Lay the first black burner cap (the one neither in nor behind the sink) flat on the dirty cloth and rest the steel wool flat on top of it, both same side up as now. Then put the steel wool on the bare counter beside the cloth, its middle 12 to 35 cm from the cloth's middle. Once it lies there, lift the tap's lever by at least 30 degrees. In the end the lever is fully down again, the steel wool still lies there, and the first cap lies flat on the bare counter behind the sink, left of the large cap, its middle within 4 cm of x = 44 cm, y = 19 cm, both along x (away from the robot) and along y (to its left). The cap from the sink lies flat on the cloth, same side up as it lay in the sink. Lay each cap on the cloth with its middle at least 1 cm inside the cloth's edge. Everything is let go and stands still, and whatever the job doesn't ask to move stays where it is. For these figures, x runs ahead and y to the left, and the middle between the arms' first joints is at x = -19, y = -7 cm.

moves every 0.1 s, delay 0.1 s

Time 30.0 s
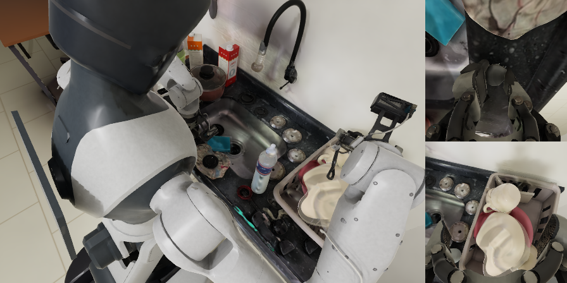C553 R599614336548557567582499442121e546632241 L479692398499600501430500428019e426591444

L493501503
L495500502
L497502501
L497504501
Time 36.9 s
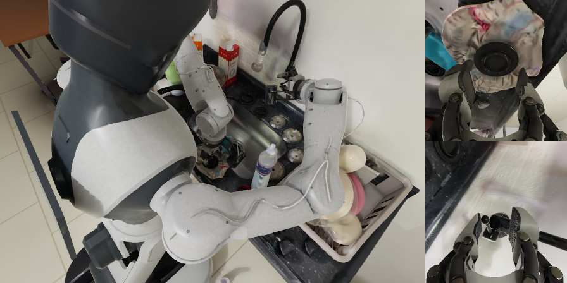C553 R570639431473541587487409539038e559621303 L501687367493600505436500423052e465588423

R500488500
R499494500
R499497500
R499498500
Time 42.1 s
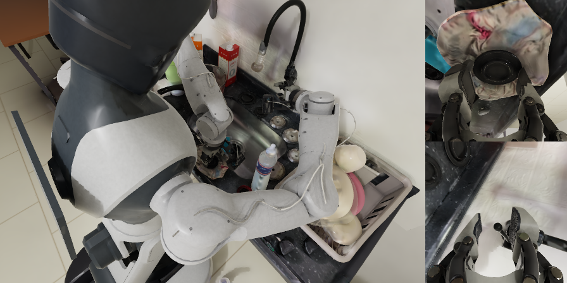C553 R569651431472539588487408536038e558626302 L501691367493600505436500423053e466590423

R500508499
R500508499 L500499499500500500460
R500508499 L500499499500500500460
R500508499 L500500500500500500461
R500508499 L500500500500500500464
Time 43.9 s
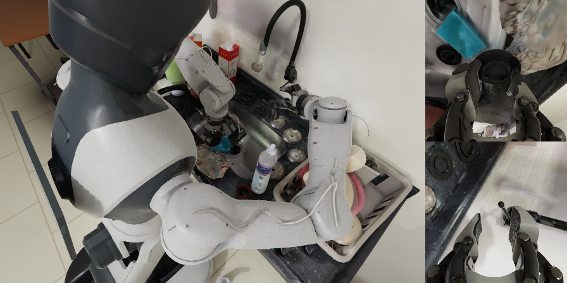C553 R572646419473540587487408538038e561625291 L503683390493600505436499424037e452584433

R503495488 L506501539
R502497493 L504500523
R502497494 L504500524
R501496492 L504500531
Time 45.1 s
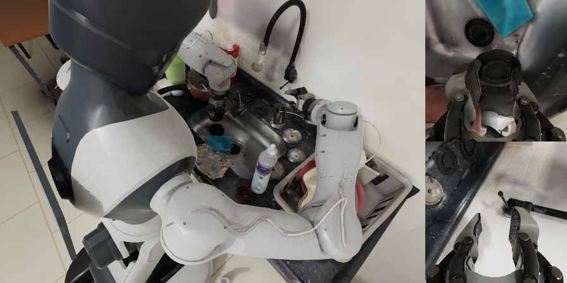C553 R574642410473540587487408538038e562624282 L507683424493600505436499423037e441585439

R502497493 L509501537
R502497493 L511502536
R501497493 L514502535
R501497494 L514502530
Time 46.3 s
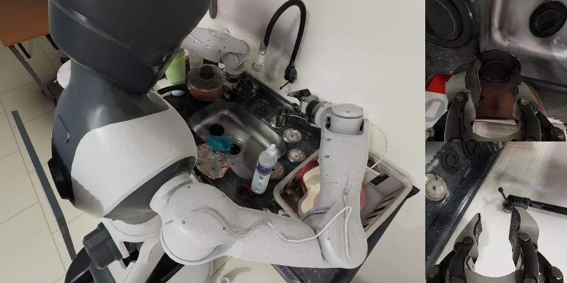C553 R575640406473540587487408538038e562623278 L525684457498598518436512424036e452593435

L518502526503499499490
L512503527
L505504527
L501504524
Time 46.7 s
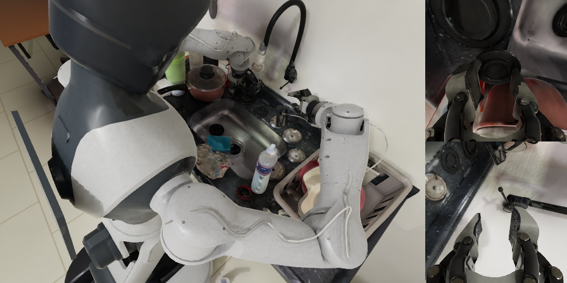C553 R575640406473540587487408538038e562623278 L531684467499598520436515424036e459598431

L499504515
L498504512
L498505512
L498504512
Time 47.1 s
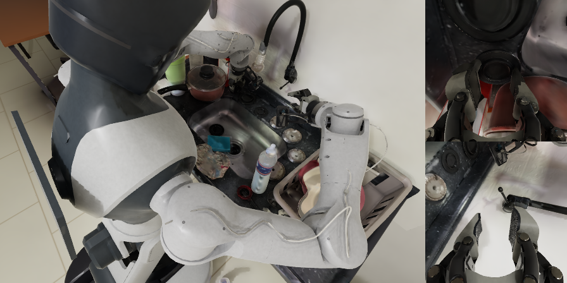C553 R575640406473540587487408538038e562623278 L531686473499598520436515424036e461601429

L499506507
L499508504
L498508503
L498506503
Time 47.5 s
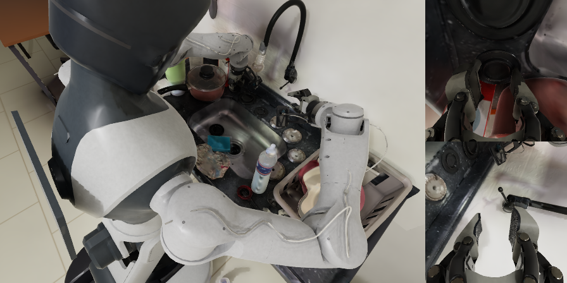C553 R575640406473540587487408538038e562623278 L531688476499598520437515424036e463604427

L499506502
L499507501
L499506501
L499504501
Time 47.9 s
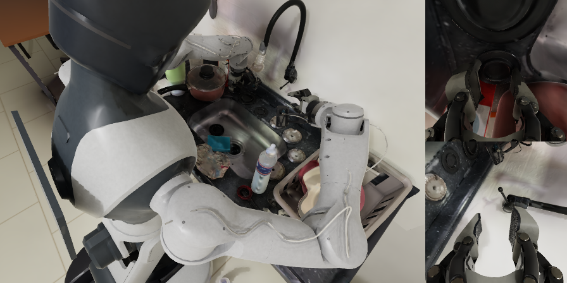C553 R575640406473540587487408538038e562623278 L531690476499598520437515424036e464606426

L499502501
hold
hold
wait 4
L500500500500500500540
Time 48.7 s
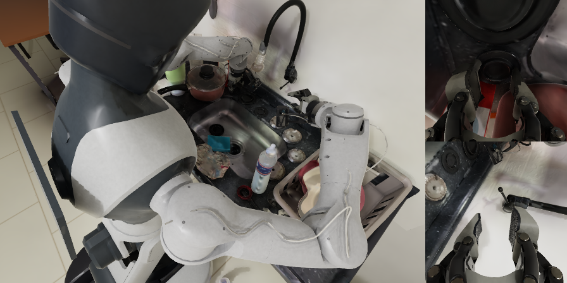C553 R575640406473540587487408538038e562623278 L531691476499598521437515424036e464606426

L500499500500500500540
L501491495500500500540
L501482490500500500525
L502484477499500499511
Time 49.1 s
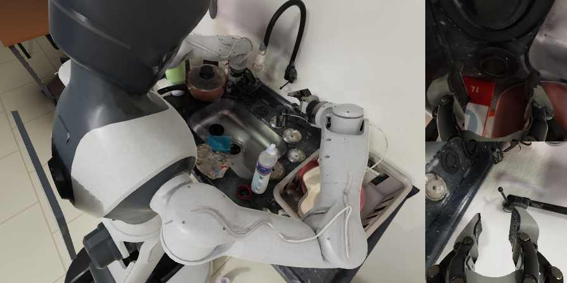C553 R575640406473540587487408538038e562623278 L530689475498598521437515424079e463605427

L500492467
L499498462
L492500465499502500500
L485503467499503500500
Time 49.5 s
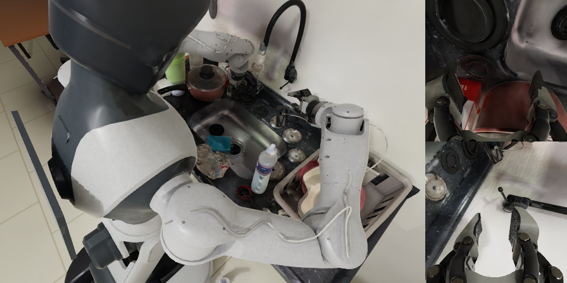C553 R575640406473540587487408538038e562623278 L530686463499598521437515424087e457598432

L481504469499503500500
L480506470498504501500
L479507471497506501500
L481507477498505501500
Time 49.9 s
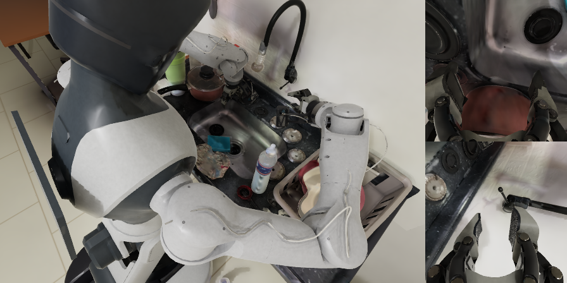C553 R575640406473540587487408538038e562623278 L523689450499598518433513427087e450594436

L482512478497507501500
L482517477496509501500
L485515483497507501500e489511506
L486520487496508502500e491515505
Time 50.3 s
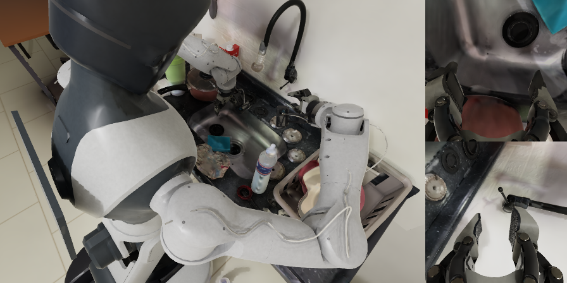C553 R575640406473540587487408538038e562623278 L516694441500599515426510434087e445594439

L487527487495510501500
L488531490494511501500
L489531493494511502500
L492528499496509502500
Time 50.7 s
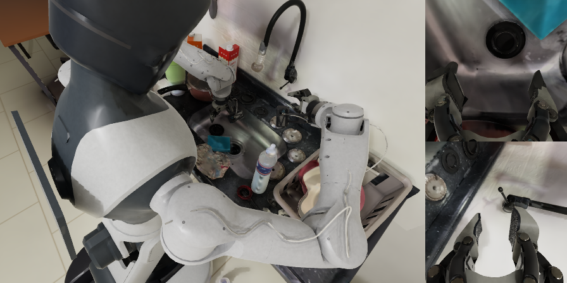C553 R575640406473540587487408538038e562623278 L512704437500600507416504446087e442600440

L494525500496508502500
L497516500497505501500
L497513500499503500500
L497513499499503500500
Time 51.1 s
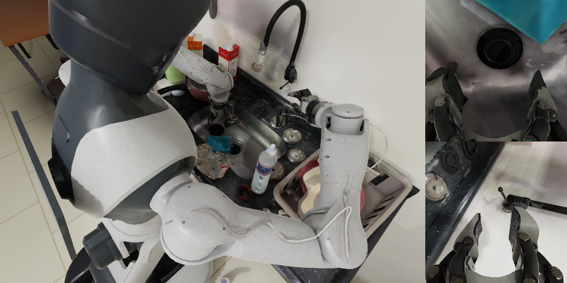C553 R575640406473540587487408538038e562623278 L510713437499600503411501454087e443606440

L496512499498503501500
L498510500
L499508501e506498497
L498508500e507496497
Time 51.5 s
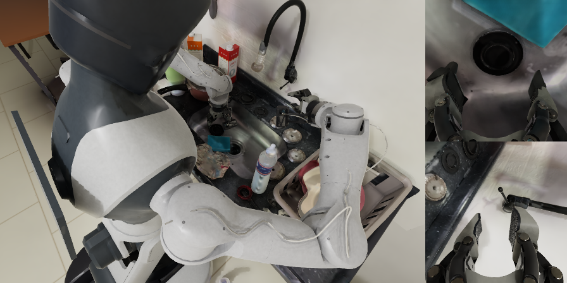C553 R575640406473540587487408538038e562623278 L509718436499600501410499457087e444608439

L499505501
L500505501
L500505500
L499506500
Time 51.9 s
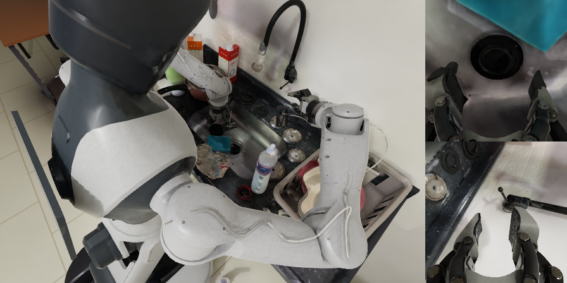C553 R575640406473540587487408538038e562623278 L508720436499600501410499457087e446607438

L499503500
hold
Le503496499
Le503496499
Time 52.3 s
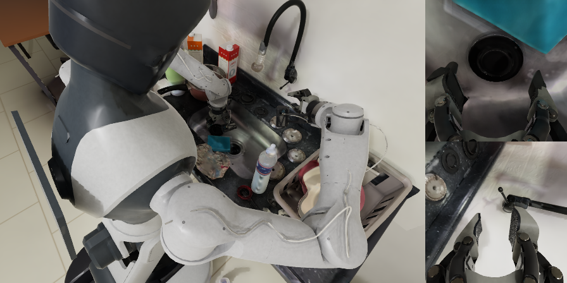C553 R575640406473540587487408538038e562623278 L508721436499600501410499457087e446608438

hold
hold
hold
hold
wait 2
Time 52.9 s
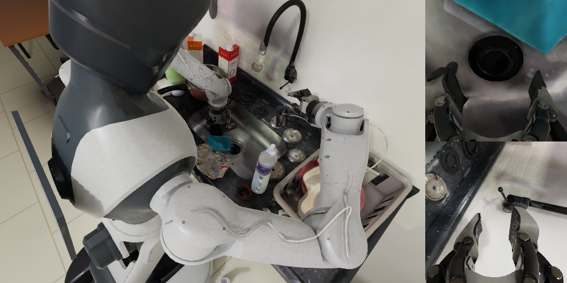C553 R575640406473540587487408538038e562623278 L508721437499600501410499457087e446607438

hold
hold
L501503500501500501500
L501505500
L500507501502500502500
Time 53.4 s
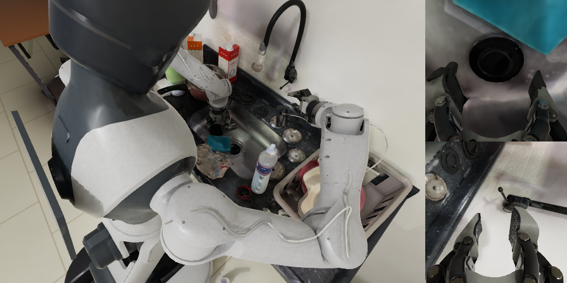C553 R575640406473540587487408538038e562623278 L508721436498600502410499457087e447607438

L499507502502500503500
L499507501502500502500
L499507502502500502500
L499507501e510499494
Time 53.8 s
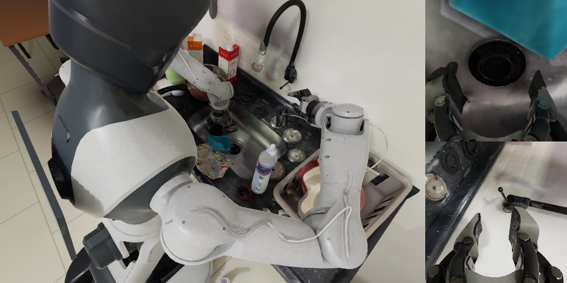C553 R575640406473540587487408538038e562623278 L509724436496600504409498458087e450609436

L500507501e509498495
L500505503
L500504503
L499505501
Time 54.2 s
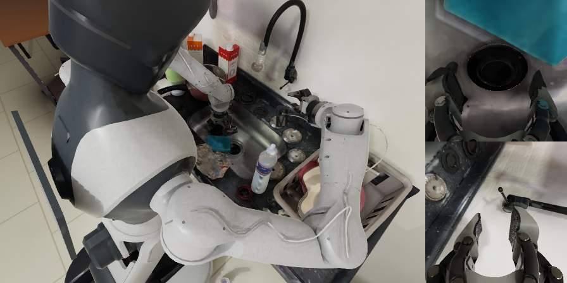C553 R575640406473540587487408538038e562623278 L509726436495600505410497458087e452609435

L499505502
L499504502
L499504501
L499504501e506499497
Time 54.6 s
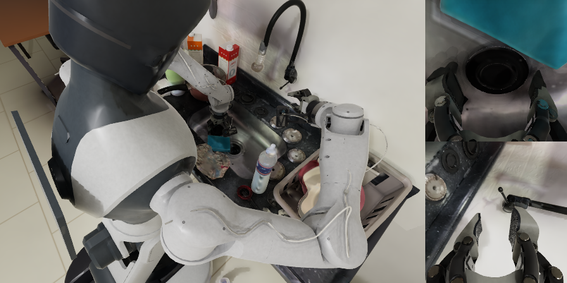C553 R575640406473540587487408538038e562623278 L509728436495600505410497457087e453610434

L500504501e506498496
L500500500
L500500500
hold
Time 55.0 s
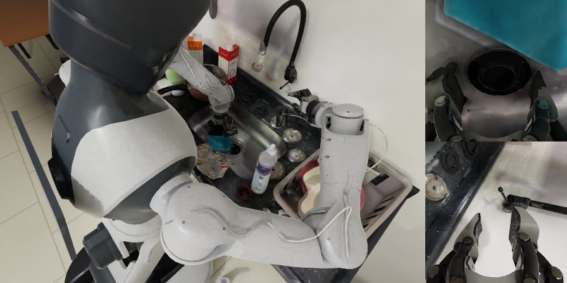C553 R575640406473540587487408538038e562623278 L509728436495600505410498457087e454609433

hold
hold
hold
L499500501500500500460
L499500500500500500460
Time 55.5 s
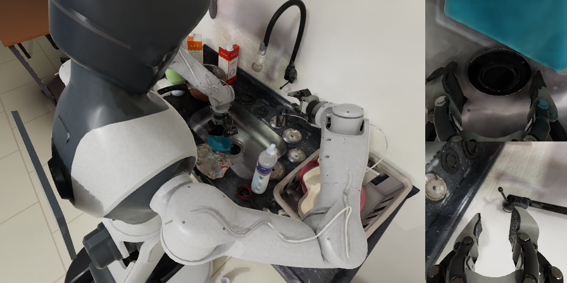C553 R575640406473540587487408538038e562623278 L510728436495600505409498458081e455609433

L498501500500500500460
L498501500500500500460
L498501500500500500460
hold
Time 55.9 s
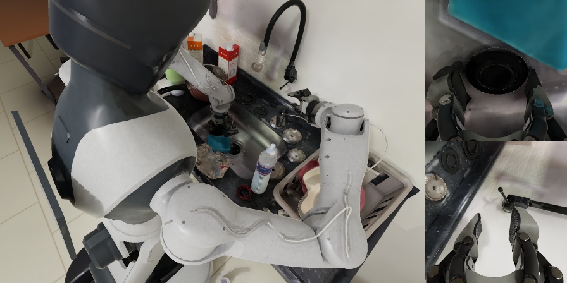C553 R575640406473540587487408538038e562623278 L510728436496600505410498457076e454608434

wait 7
L498489499
L498478498
L502460495
L503449490499501499490
L504445480
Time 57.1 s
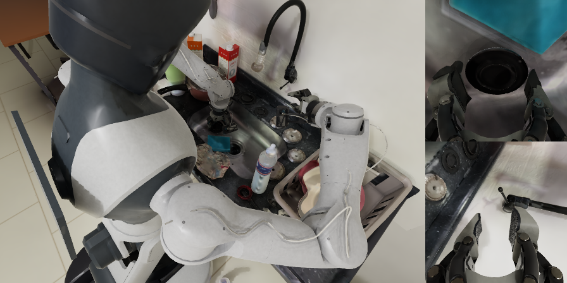C553 R575640406473540587487408538038e562623278 L508717434494600505410497457076e452601435

L503447474500502498490
L503450467500503498490
L503452465
L501459460499502498490
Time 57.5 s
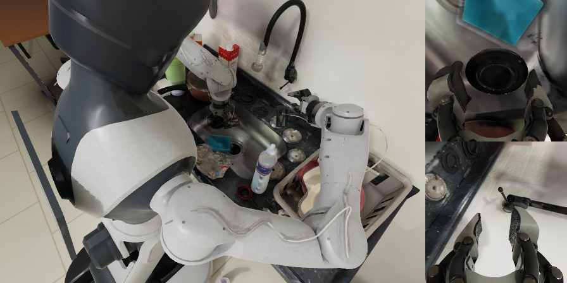C553 R575640406473540587487408538038e562623278 L508697423495600504409497459076e448587436

L499465456499503498490e497481496
L497477459e500490496
L497486462
L496491469500502499490
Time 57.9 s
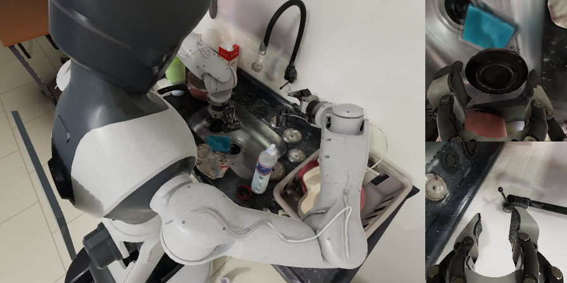C553 R575640406473540587487408538038e562623278 L507685407496600503408498460076e447580434

L496494469499503499490
L496497466
L496498472
L496498472500503499490
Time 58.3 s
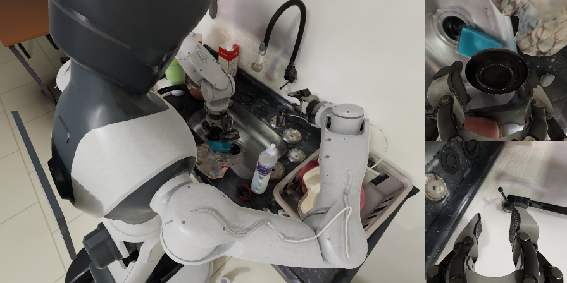C553 R575640406473540587487408538038e562623278 L505684394497600502407498462076e451578432

L496498469e510505495
L496498476e507506498
L496500477498502500490
L496500473
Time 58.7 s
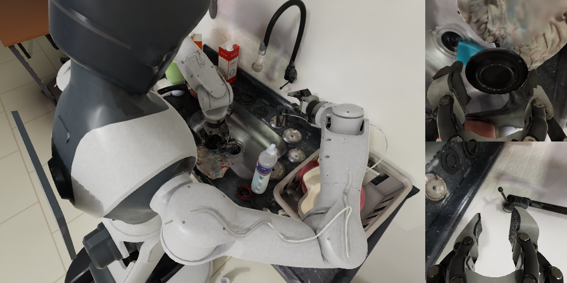C553 R575640406473540587487408538038e562623278 L503684384498600502407499464076e454580430

L495502470
L496504474
L497503484
L498505488
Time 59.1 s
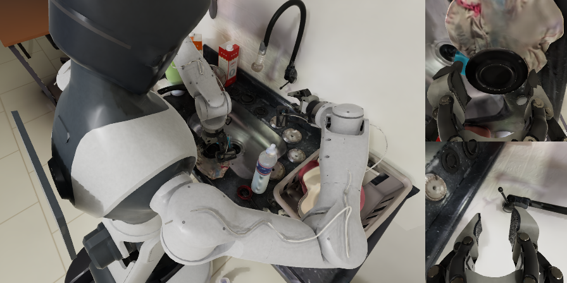C553 R575640406473540587487408538038e562623278 L501685374498600501406498465076e459581427

L499508489500501499490
L499508489
L499507492
L499507495
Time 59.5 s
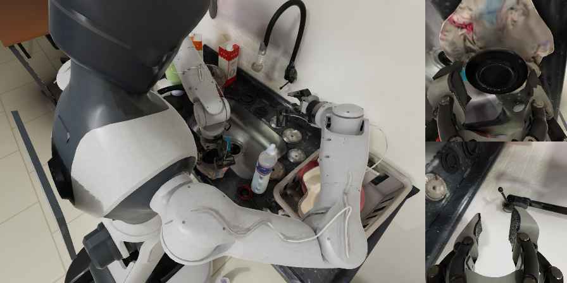C553 R575640406473540587487408538038e562623278 L501688370498600501406499466076e462583425

L500506497e502509501
L501505497e502509501
L502505496
L502505497
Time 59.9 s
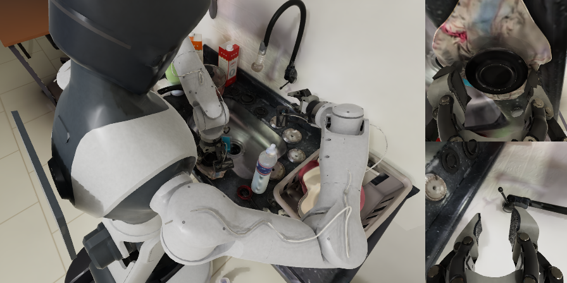C553 R575640406473540587487408538038e562623278 L500690368498600501406499466076e463586425

L501505498
L501503499
L502500499
L502499500
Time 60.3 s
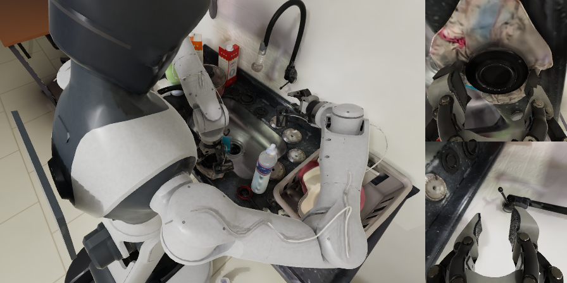C553 R575640406473540587487408538038e562623278 L500692367498600501406499466076e464587425

L502500500
L502500500
L502499500
hold
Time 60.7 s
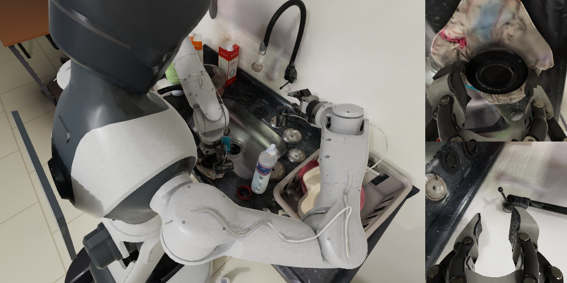C553 R575640406473540587487408538038e562623278 L500692368498600501406499466076e464587425

hold
hold
hold
hold
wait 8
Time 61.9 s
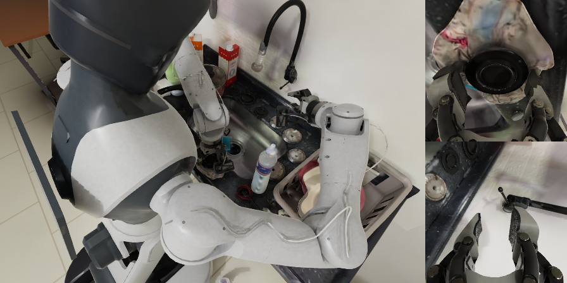C553 R575640406473540587487408538038e562623278 L500692367498600501406499466076e464587425

hold
hold
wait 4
L500500500500500500514
L500500500500500500512
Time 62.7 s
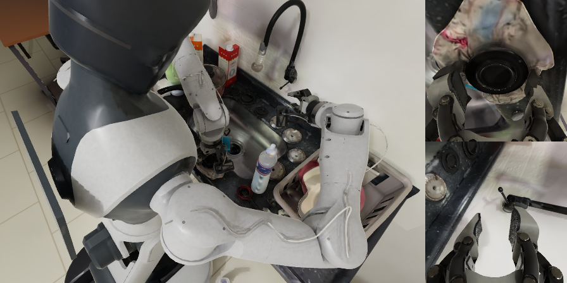C553 R575640406473540587487408538038e562623278 L500692367499600501406499466076e464587425

L500500500500500500509
hold
hold
hold
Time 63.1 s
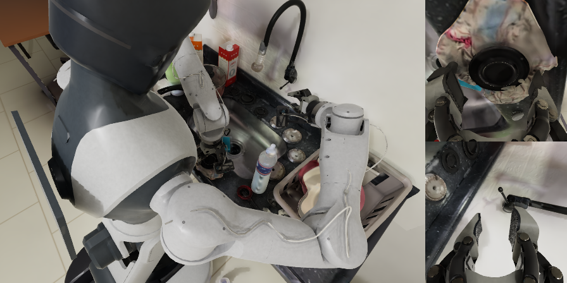C553 R575640406473540587487408538038e562623278 L501692367499600501406499466086e464586425

hold
L500489500
L500478500
L500466499
L500461499
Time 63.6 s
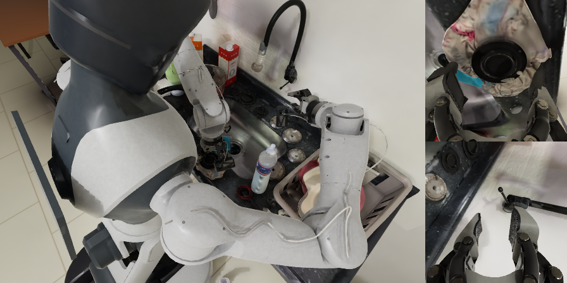C553 R575640406473540587487408538038e562623278 L500686368498600501406499465086e462584425

L501468500e489489505
L500478500e492495505
L498490499
L499497499
